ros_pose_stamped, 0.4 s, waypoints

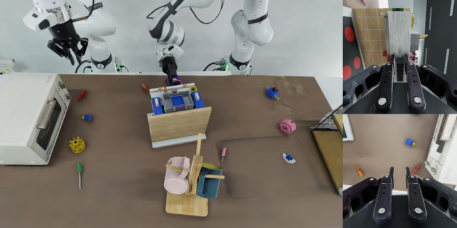R 404 -367 345, 0 0 -100, 12 -99 0, 22. L 369 9 172, 98 20 0, 1 -1 100, 20. Camera 1031 -35 884, -58 3 -81, 1 100 2
right_pose: {position: {x: 0.4044, y: -0.3667, z: 0.3452}, orientation: {x: -0.998, y: -0.061, z: -0.002, w: 0.001}}
right_gripper: {position: 0.0215}
left_pose: {position: {x: 0.3689, y: 0.0086, z: 0.1722}, orientation: {x: 0.452, y: 0.546, z: 0.548, w: 0.444}}
left_gripper: {position: 0.0204}

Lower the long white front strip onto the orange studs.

right_gripper: {position: 0.0218}
left_pose: {position: {x: 0.3691, y: 0.0077, z: 0.1721}, orientation: {x: 0.454, y: 0.543, z: 0.547, w: 0.447}}
left_gripper: {position: 0.0197}
